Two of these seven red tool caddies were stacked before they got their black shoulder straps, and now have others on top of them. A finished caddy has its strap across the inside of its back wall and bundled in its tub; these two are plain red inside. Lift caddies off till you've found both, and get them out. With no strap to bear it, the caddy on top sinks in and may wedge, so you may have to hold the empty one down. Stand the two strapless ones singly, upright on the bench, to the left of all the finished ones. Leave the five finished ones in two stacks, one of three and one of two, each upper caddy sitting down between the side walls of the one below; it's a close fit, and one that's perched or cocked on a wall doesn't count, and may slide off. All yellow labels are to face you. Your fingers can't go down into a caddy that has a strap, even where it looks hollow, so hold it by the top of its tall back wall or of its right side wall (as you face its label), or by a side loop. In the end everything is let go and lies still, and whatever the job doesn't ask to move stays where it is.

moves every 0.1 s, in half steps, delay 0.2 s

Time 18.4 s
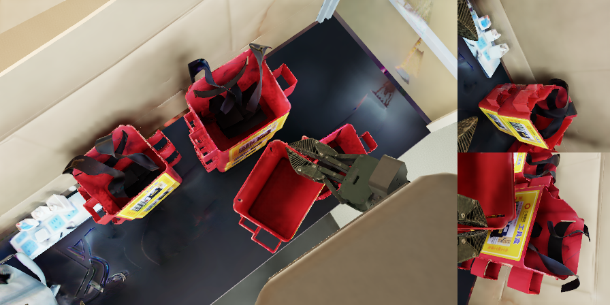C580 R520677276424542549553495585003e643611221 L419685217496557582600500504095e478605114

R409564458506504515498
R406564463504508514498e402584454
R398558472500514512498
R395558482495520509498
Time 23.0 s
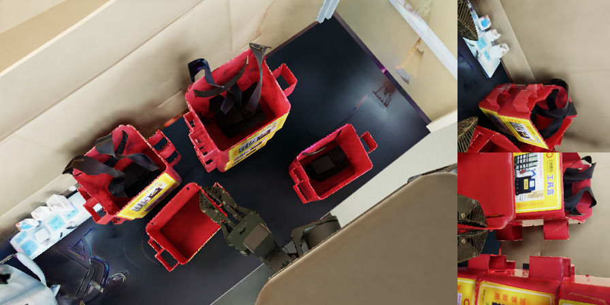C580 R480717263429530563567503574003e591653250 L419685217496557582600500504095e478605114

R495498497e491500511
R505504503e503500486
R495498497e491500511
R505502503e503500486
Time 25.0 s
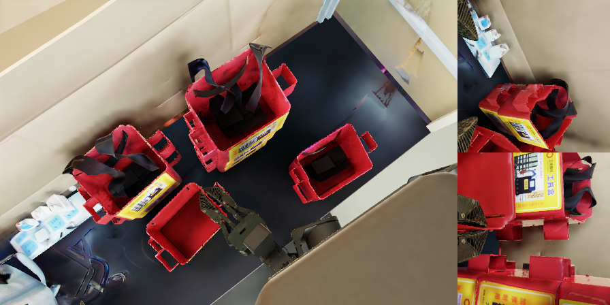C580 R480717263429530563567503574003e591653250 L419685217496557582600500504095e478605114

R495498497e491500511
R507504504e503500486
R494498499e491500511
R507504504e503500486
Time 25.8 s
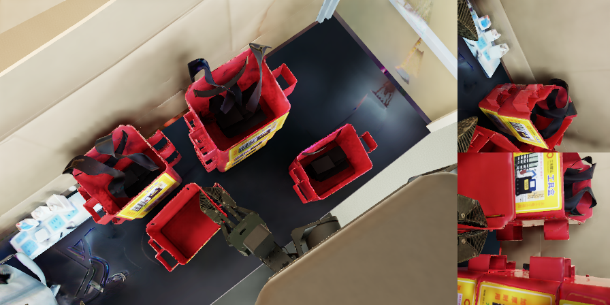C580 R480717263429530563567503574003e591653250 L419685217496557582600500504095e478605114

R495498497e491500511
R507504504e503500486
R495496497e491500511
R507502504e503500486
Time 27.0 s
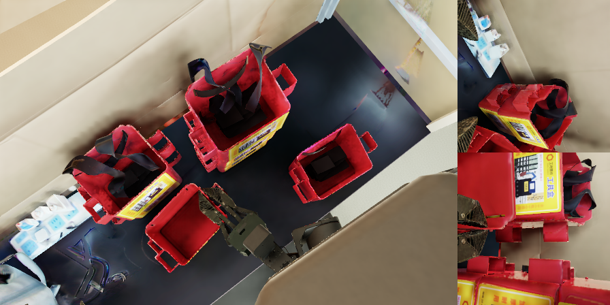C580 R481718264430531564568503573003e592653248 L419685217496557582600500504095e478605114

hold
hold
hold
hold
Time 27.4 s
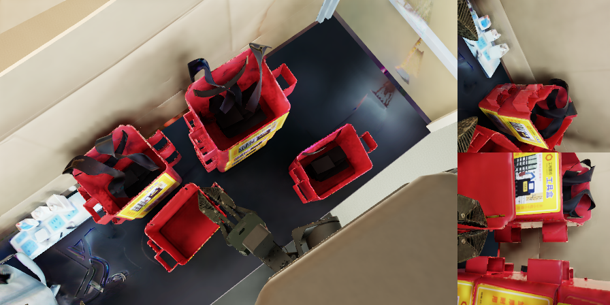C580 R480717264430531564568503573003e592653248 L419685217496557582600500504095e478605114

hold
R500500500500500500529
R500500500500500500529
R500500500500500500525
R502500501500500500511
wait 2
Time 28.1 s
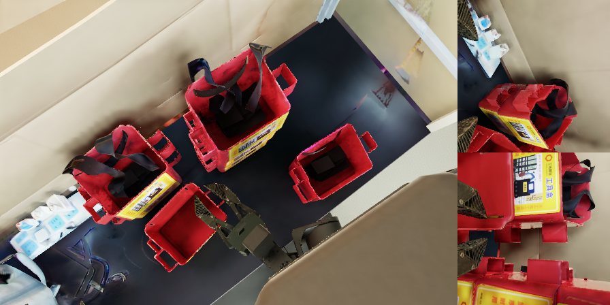C580 R480717264430531564568503573030e592653248 L419685217496557582600500504095e478605114

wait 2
R509476492
R519450483
R512444484
R504452489499502502500
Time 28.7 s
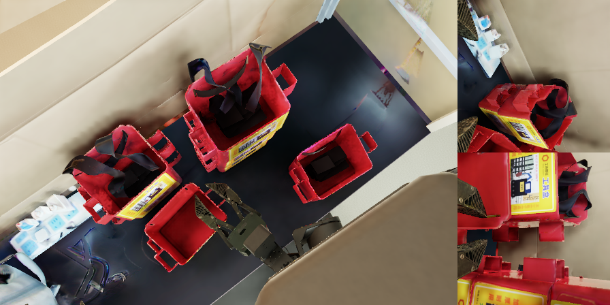C580 R482712263430530565569503573031e594652249 L419685217496557582600500504095e478605114

R477444508502504505510
R452436519502504505510
R429424536502506508508
R415416544502506513500
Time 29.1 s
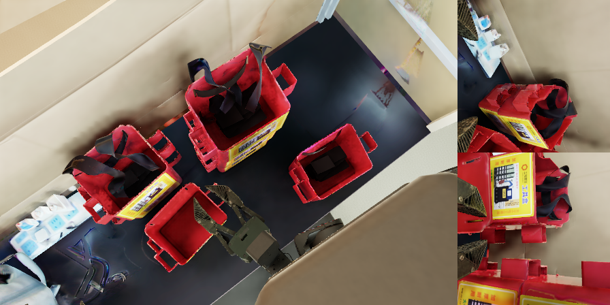C580 R479702263431529566570504572037e596652251 L419685217496557582600500504095e478605114

R412418549504508514500
R413418552503508511500
R424424549503510506500
R436428549503512502500
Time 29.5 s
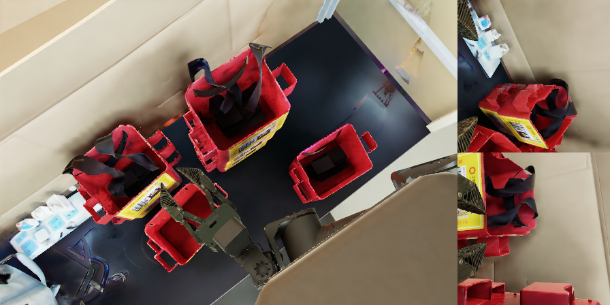C580 R463688271432524569573507568040e587653253 L419685217496557582600500504095e478605114

R459448539502512497500
R480458535501512494500
R498482531501512489500
R505494532500514488500
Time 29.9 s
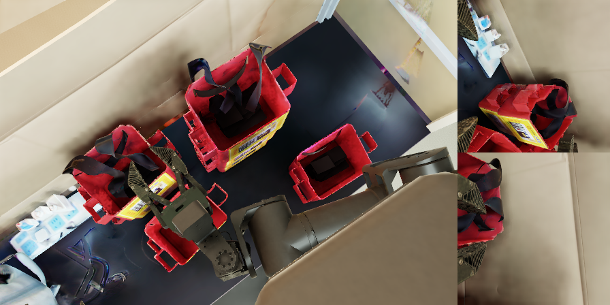C580 R455678279439525575578504562040e577653255 L419685217496557582600500504095e478605114

R500516532499510490500
R492526530498506495500
R495522520
R498506508
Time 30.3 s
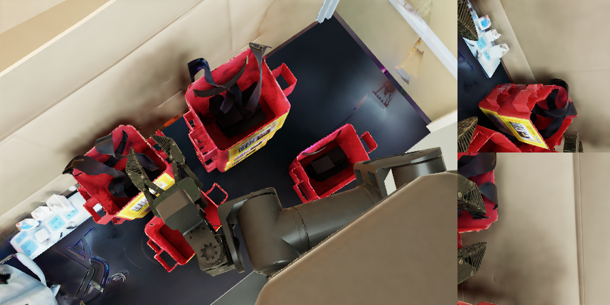C580 R455680285446529579582499557040e574653255 L419685217496557582600500504095e478605114

hold
hold
R492518509
R487538518
R488546521
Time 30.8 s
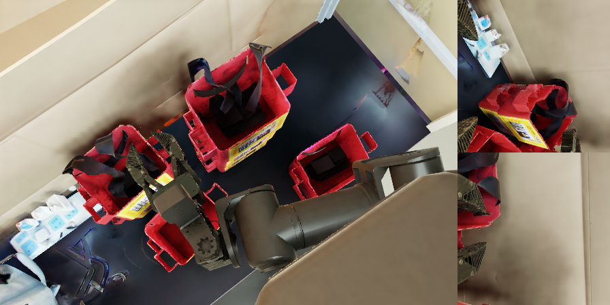C580 R454682287446529579583499556040e573653255 L419685217496557582600500504095e478605114

R489540519
R493522512501500498460
R499506506501502498460
R499498502500500500468
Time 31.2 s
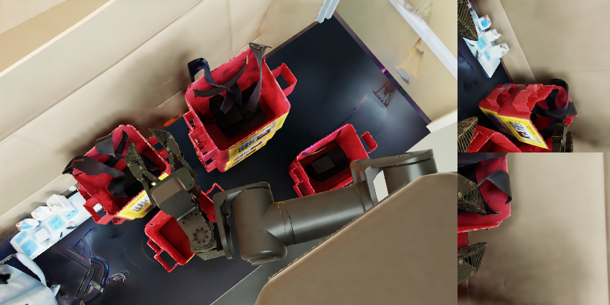C580 R453690290447530579583498556033e570653254 L419685217496557582600500504095e478605114

R500500500500500500487
hold
hold
hold
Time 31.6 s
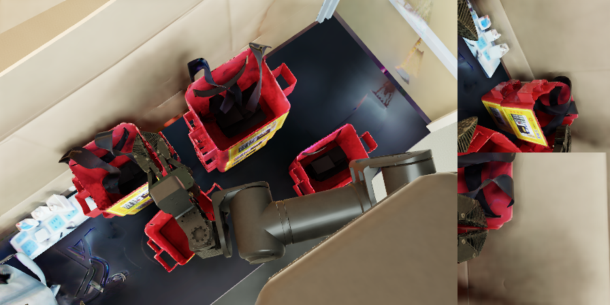C580 R452690290447529579583499556004e570653254 L419685217496557582600500504095e478605114

R502494497
R504486493499500502497
R505482491e506498515
R505482491498500503497e506498515
R499478493
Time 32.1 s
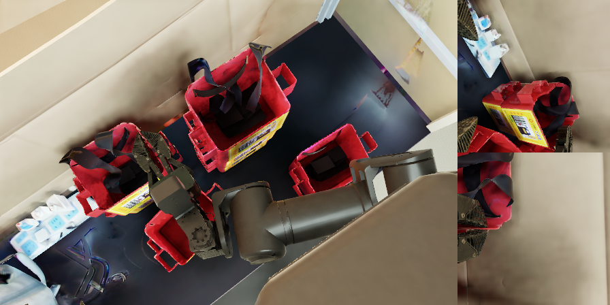C580 R453688290448530580583499555003e571653255 L419685217496557582600500504095e478605114

R499474493500500504498
R500466491
R500462491
R501452489
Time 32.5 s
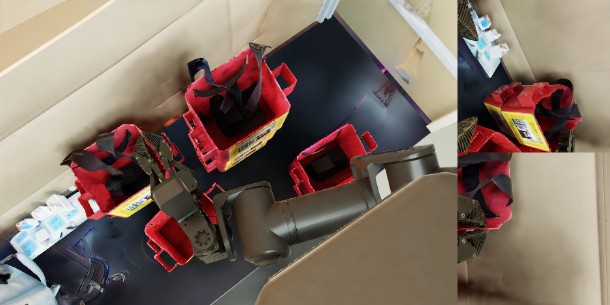C580 R454685288447530580583500555003e572653256 L419685217496557582600500504095e478605114

R502442488
R498456492
R495478497
R497494498
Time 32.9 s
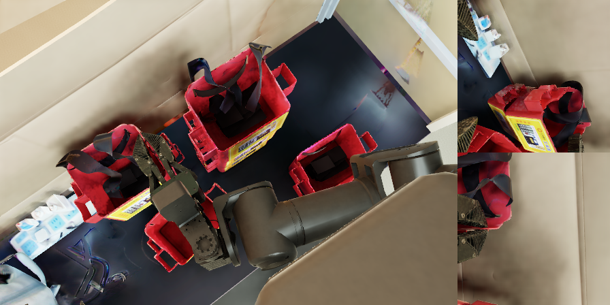C580 R455677287447529580583500555003e573653257 L419685217496557582600500504095e478605114

R498494499
R498494499
hold
hold
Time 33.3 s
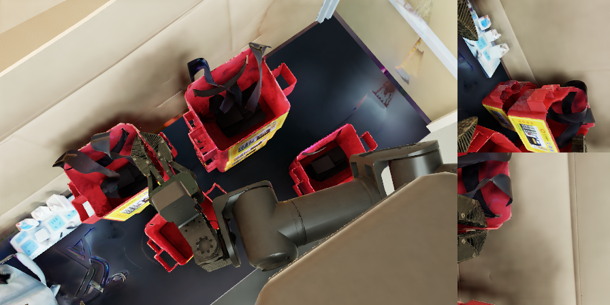C580 R455676287447529580583501555003e573652258 L419685217496557582600500504095e478605114

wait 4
R499482493502496504497
R501466487509492505497
R502462476517486507497
R502470469522482510497
R504480461525480512497e534500505
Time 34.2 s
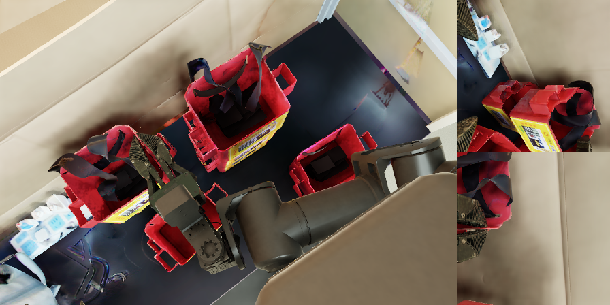C580 R455670284441522578580501560003e575652259 L419685217496557582600500504095e478605114

R506486457527478513497e532498504
R523496451523476513497
R533500450521472512497
R552500453516468512497
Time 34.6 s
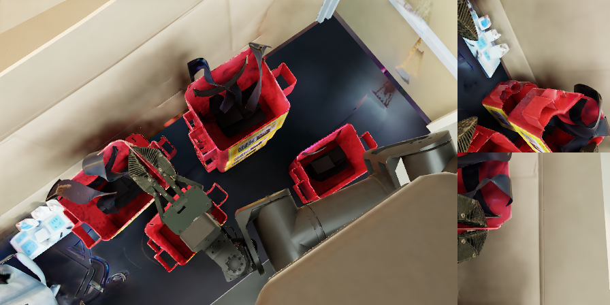C580 R456665275428502569569498572003e583651262 L419685217496557582600500504095e478605114

R566500457510466510497
R586502462503466506497
R597504463500464504497
R610504473497466498497
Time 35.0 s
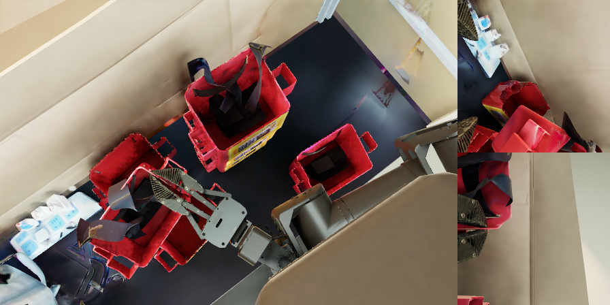C580 R467663265414490550550498587003e597646270 L419685217496557582600500504095e478605114

R616506483493468492497
R618502503488478484497
R620500520488488477497
R615494536486498472497
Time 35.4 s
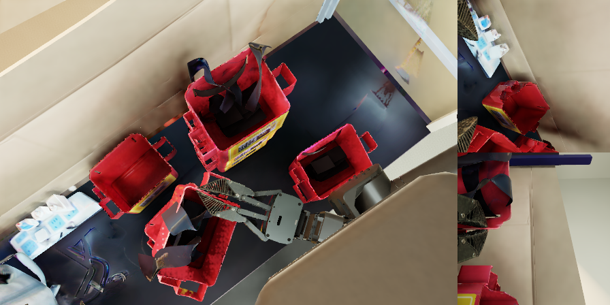C580 R489664260404496529529502596003e617631278 L419685217496557582600500504095e478605114

R610494549484506468497
R608492557488514473497
R609492559494518478497
R609498559499524486497
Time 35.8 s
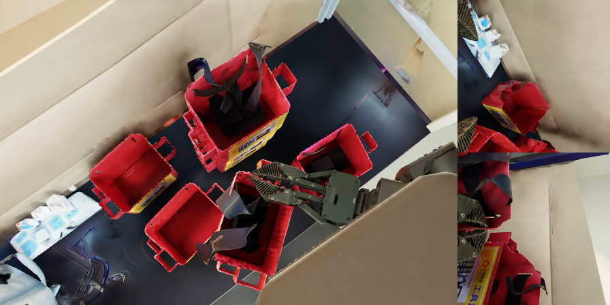C580 R510662268406517531532506594003e634610281 L419685217496557582600500504095e478605114

R609500559502528492497
R612510550500532496497
R615518545499534497497
R615526533496534500497
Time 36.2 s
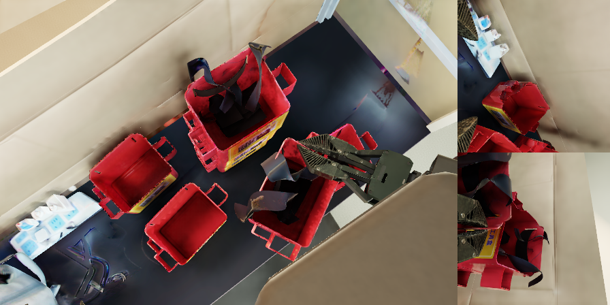C580 R532660281415521549551504586003e642596280 L419685217496557582600500504095e478605114

R615530528494536503497
R612534522492536507497
R607538517492534507497
R597548520493530508497
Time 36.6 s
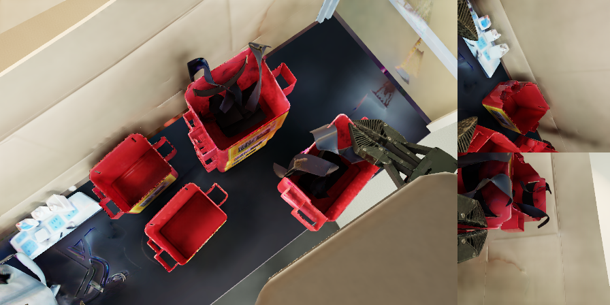C580 R555663289431520569572510569003e643597278 L419685217496557582600500504095e478605114

R588554523493528508497
R556554523496518507497
R527554518497510505497
R510532510e500524479
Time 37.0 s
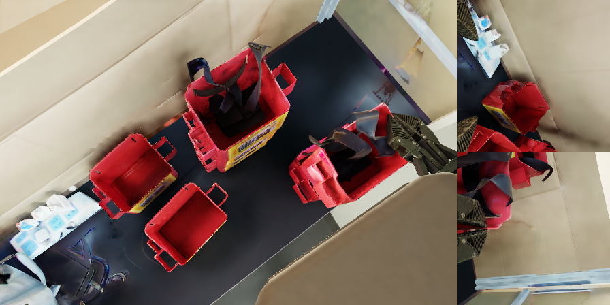C580 R572673294444520581583517553003e641604275 L419685217496557582600500504095e478605114

R503512502e507506483
R508506493
R506504497
hold
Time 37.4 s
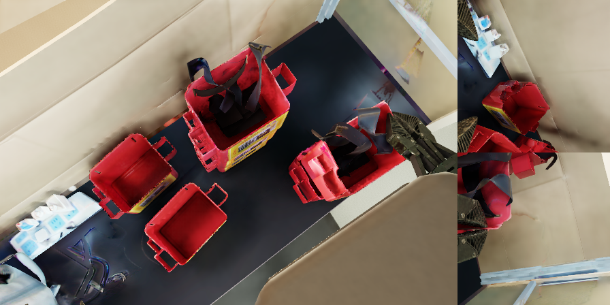C580 R573677295445520582584519551003e641608273 L419685217496557582600500504095e478605114

hold
hold
hold
hold
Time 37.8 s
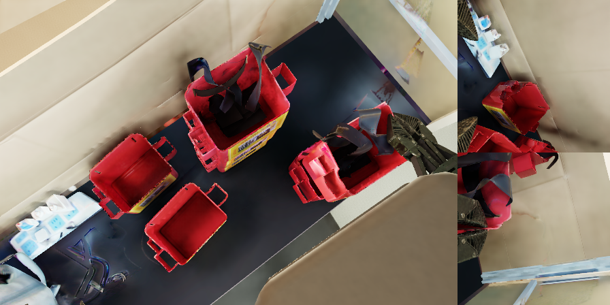C580 R573677295446520582584519551003e641609273 L419685217496557582600500504095e478605114

R500518500
R499532502499498497497
R497526501
R497520501
R498522503501500498497e504514477
R498516503e508508474
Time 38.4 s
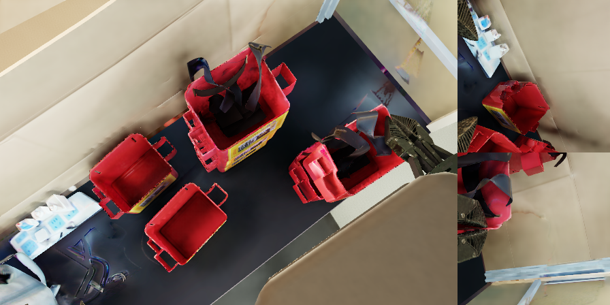C580 R573682296445521581584517552003e640611272 L419685217496557582600500504095e478605114

R505510498500502496497
R503508495501500494497
R495504497504500493497
R490500497506500494497
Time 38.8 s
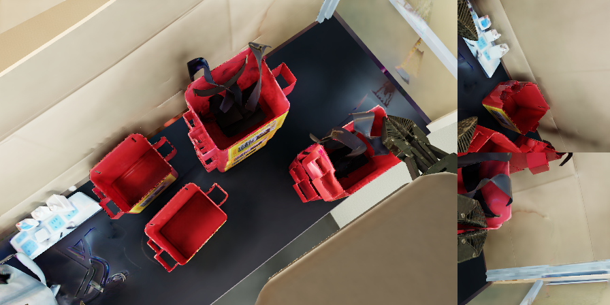C580 R573684296445521581584514553003e641612269 L419685217496557582600500504095e478605114

R489502496506502494497e507498483
R490504497504502493497e509500480
R497506494
R496506495499500497497
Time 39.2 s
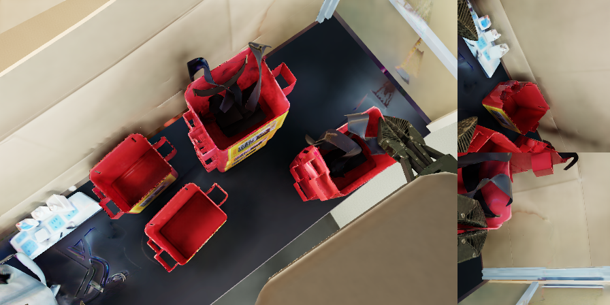C580 R571685296447520582585507553003e641612268 L419685217496557582600500504095e478605114

R490508497502500497497
R489508499503500495497
R491504500
R495500502e506500485
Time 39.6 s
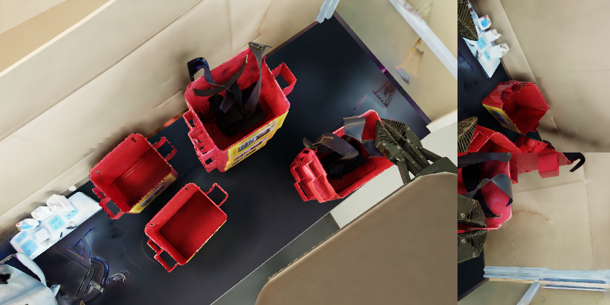C580 R571686295447521582585503553003e642612266 L419685217496557582600500504095e478605114

R495498502e505500487
R502500497
R500502496
hold
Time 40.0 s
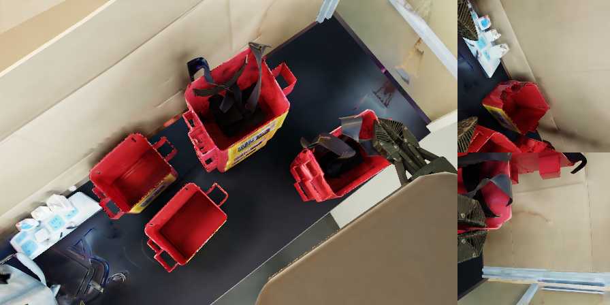C580 R570686295447521582585503553003e642613265 L419685217496557582600500504095e478605114

hold
hold
hold
R499498502500500500529
R500500500500500500529
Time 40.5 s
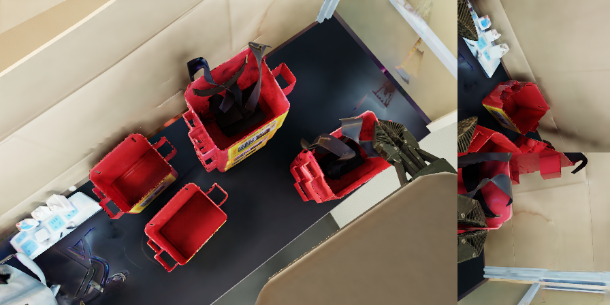C580 R570686295448521582585503553003e642613265 L419685217496557582600500504095e478605114

R500500500500500500525
R502502501500500500511
hold
hold
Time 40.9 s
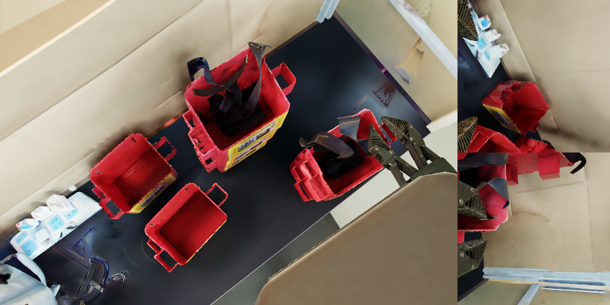C580 R570686295447521582585504553030e642613265 L419685217496557582600500504095e478605114

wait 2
R500478500503498502500
R498454499507494504500
R493438496510488506500
R491434492512484507500
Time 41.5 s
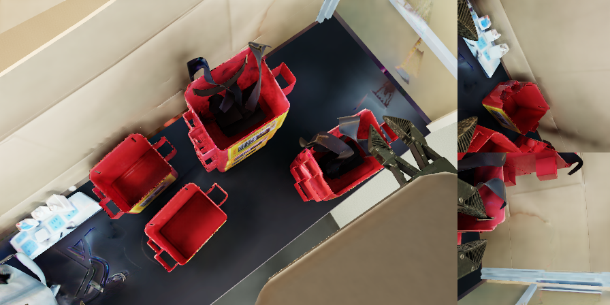C580 R569682295445518582584504555031e643611266 L419685217496557582600500504095e478605114

R488438493512486507540
R486444492511486509540
R491468495506492506540e508484498
R500490500502498501538e507492492
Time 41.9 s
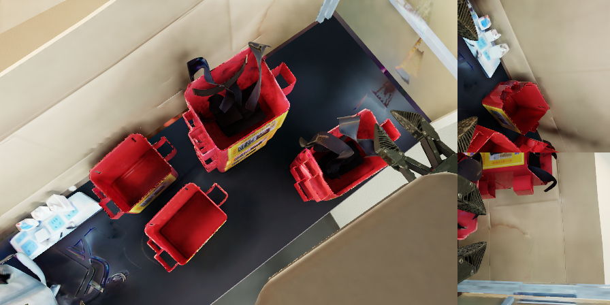C580 R566670293436508577577503564057e644606268 L419685217496557582600500504095e478605114

R504502498498502499526
R502502497498500499517
R498500499500500500507
hold
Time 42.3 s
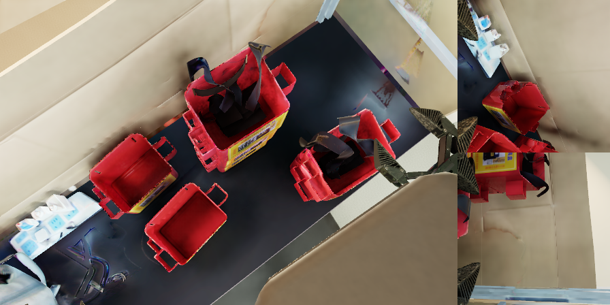C580 R566669293436507576576503564093e645604268 L419685217496557582600500504095e478605114

hold
hold
hold
hold
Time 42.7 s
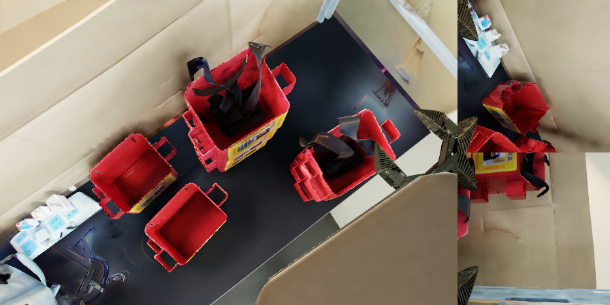C580 R566668293435507576576503564095e645604268 L419685217496557582600500504095e478605114

hold
hold
hold
hold
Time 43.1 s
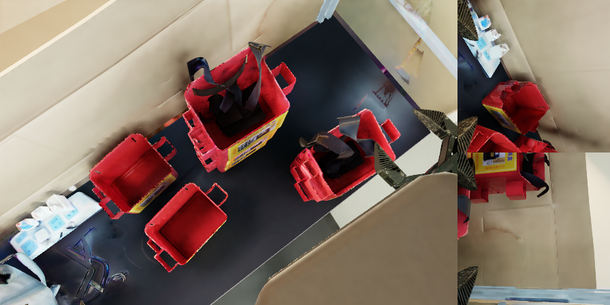C580 R566669293436507576576503564095e645604268 L419685217496557582600500504095e478605114

hold
hold
hold
hold
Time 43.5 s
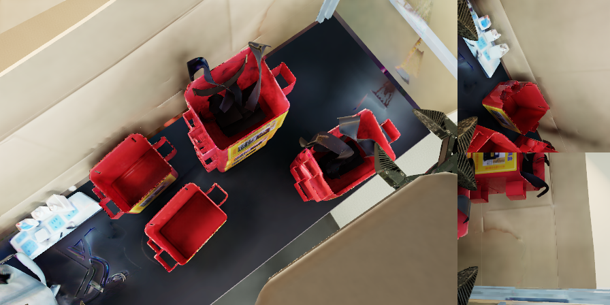C580 R566668293436507576576503564095e645604268 L419685217496557582600500504095e478605114

done
